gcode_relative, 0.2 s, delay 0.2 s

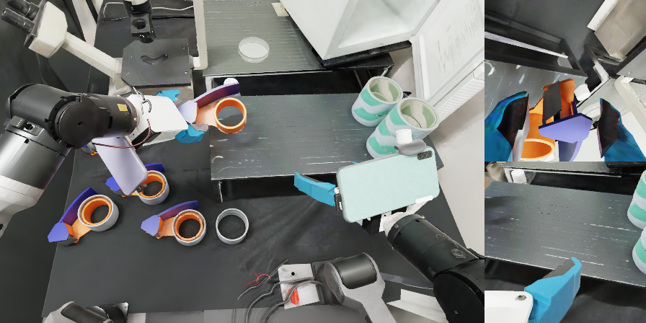R 190 -241 234, 81 5 -58, 7 -100 1, 114. L 367 20 240, 53 -41 -74, 82 47 33, 61. Camera -3 5 714, 45 -14 -88, -18 -98 7

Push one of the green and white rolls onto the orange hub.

T1 G91 G1 X11.6 Y-46.3 Z27.2 A-0.5 B0.1 C-10.4 S114.4
T2 G91 G1 X0.0 Y0.0 Z0.0 A0.0 B0.0 C0.0 S24.4
